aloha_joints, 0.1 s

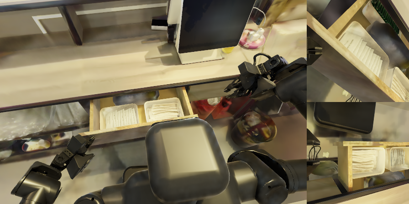R joints 44 -80 -59 -124 -31 31 85, 346 -339 119, 10 52 -85, 99 -5 9, 24. L joints 85 54 55 -142 32 19 -22, 303 333 -70, 64 -42 -65, -71 -65 -28, 0. Camera 5 69 745, 49 -9 -87, -17 -98 0
[1.479, 0.941, 0.968, -2.480, 0.565, 0.329, -0.383, 0.00, 0.762, -1.403, -1.023, -2.160, -0.547, 0.541, 1.481, 0.23]

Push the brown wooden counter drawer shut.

[1.437, 0.981, 0.940, -2.473, 0.604, 0.355, -0.317, 0.00, 0.762, -1.403, -1.023, -2.160, -0.547, 0.541, 1.481, 0.23]
